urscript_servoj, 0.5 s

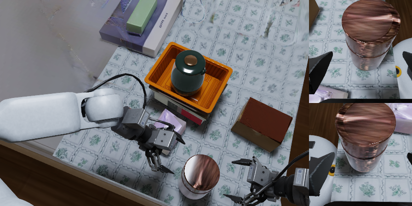R joints 9 16 -66 116 44 -10 -44, 326 -85 204, -1 75 -66, 100 1 0, 98. L joints -13 -20 69 -119 -47 13 38, 329 66 205, 0 -75 -66, -100 0 0, 98. Camera 101 55 1010, 42 17 -89, 37 -93 0
servoj([0.1630, 0.2812, -1.1541, 2.0176, 0.7651, -0.1732, -0.7593]) # right
rq_move(0) # right
servoj([-0.2208, -0.3420, 1.1978, -2.0725, -0.8149, 0.2227, 0.6646]) # left
rq_move(1) # left

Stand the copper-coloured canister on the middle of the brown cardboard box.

servoj([0.1552, 0.2716, -1.1601, 2.0305, 0.7587, -0.1677, -0.7494]) # right
servoj([-0.2115, -0.3384, 1.2053, -2.0858, -0.8079, 0.2287, 0.6475]) # left
rq_move(0) # left
